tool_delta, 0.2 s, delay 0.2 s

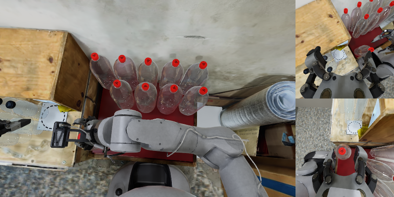R -238 610 45, -76 65 3, 3 -1 100, 61. L -398 508 113, 42 64 64, 84 -1 -54, 121. Camera 974, 0 96 27, 100 0 0

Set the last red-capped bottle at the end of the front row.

R502490506502500498501 L500500500
